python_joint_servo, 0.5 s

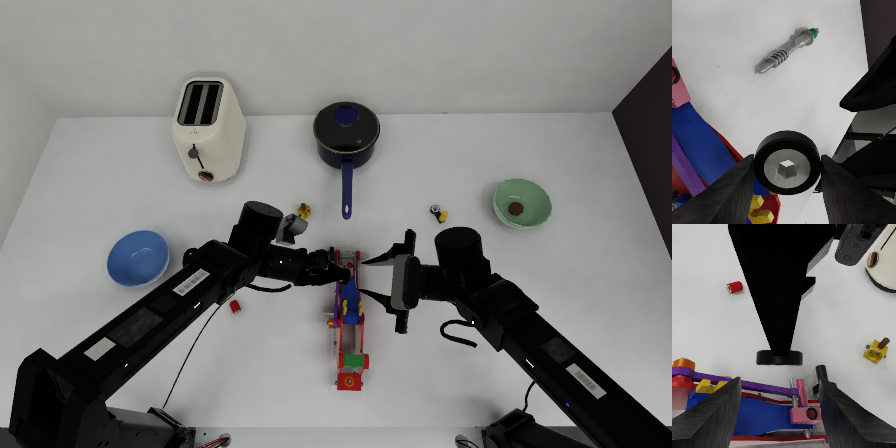R joints 26 72 50 -15 -40 -44, 270 -49 156, 24 85 -47, 96 -15 22, 45. L joints -29 92 63 -21 49 -32, 279 0 140, -1 -87 -50, -25 -48 84, 33. Camera 56 -1 805, 44 1 -90, 0 -100 -1
right.servo_j([0.455, 1.258, 0.878, -0.267, -0.691, -0.762])
right.gripper.move(0.045)
left.servo_j([-0.504, 1.611, 1.100, -0.361, 0.860, -0.559])
left.gripper.move(0.033)

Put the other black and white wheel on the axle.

right.servo_j([0.508, 1.322, 0.904, -0.230, -0.648, -0.725])
right.gripper.move(0.046)
left.gripper.move(0.000)
